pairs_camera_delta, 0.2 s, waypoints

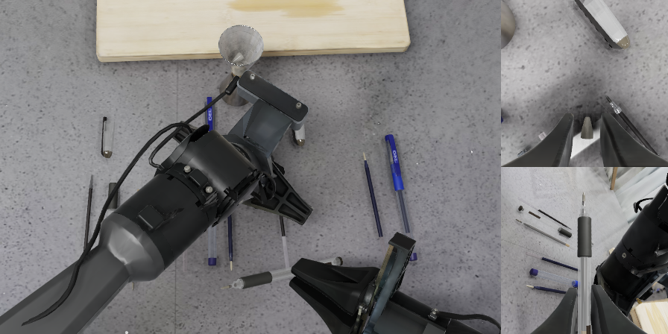R 50 103 609, -84 -40 37, 20 -86 -47, 10. L 3 4 739, 16 -1 99, 82 55 -13, 18. Camera 718, 6 -30 -95

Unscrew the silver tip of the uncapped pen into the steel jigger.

R: position x=+0 y=+0 z=+0 grip=-10 | L: position x=+0 y=+1 z=+1 rotation rx=+0.4 ry=+0.4 rz=-0.1 grip=-18
